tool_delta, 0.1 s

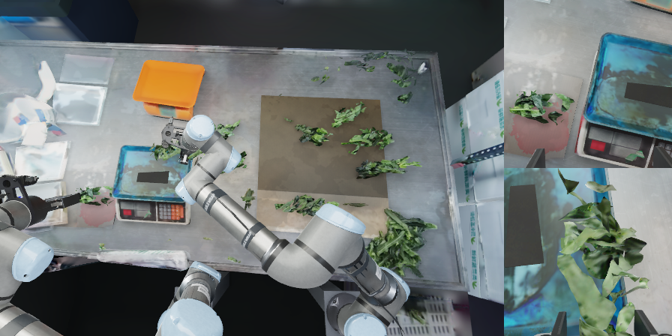R -326 955 321, -45 89 6, 14 0 99, 58. L -615 752 107, -6 93 37, 99 0 16, 87. Camera 1137, -5 97 25, 100 5 0

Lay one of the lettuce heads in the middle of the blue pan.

R591436546502501497501 L500500500500500500500
